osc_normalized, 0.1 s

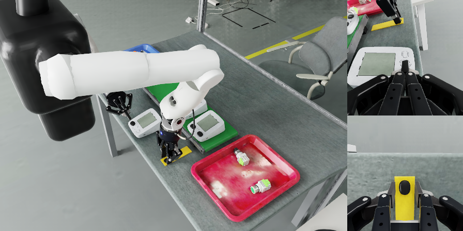R 257 -190 18, -13 0 -99, -4 100 0, 34. L 216 43 57, 12 -88 -46, -97 -1 -24, 0. Camera -60 -775 870, 37 62 -69, 86 -52 0

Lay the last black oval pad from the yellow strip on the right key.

[0.000, 0.000, 0.000, 0.000, 0.000, 0.000, 0.26, 0.002, 0.001, 0.001, 0.000, 0.000, 0.000, 1.00]
